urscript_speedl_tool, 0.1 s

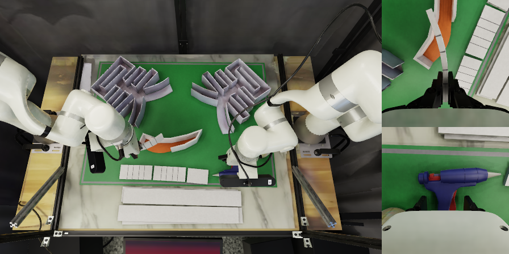R 169 936 197, -1 100 0, -100 -1 -2, 63. L -195 837 229, 9 100 3, 29 0 -96, 7. Camera 970, -1 94 34, 100 1 0

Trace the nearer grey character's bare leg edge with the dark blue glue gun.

speedl(in_tool([0.005, 0.009, 0.034, -0.03, 0.01, 0.00]), a=5) # right
rq_move(70) # right
speedl(in_tool([0.000, 0.000, 0.000, 0.00, 0.00, 0.00]), a=5) # left
rq_move(255) # left
